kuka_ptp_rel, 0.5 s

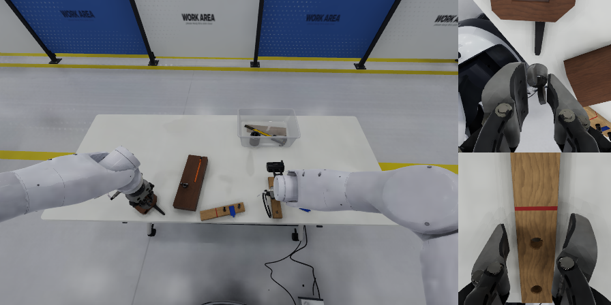R joints 16 -78 -61 -79 70 26 7, 493 -169 25, 31 1 -95, 2 -100 0, 52. L joints -28 -46 55 -88 -106 49 -2, 422 326 107, 0 1 -100, 86 -51 0, 17. Camera 174 14 808, 56 2 -83, 3 -100 -1

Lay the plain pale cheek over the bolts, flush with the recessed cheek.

R: PTP_REL {A1 -1.92, A2 -0.72, A3 -0.17, A4 2.53, A5 -0.29, A6 -0.73, A7 0.35}
L: GRIP(0.0)
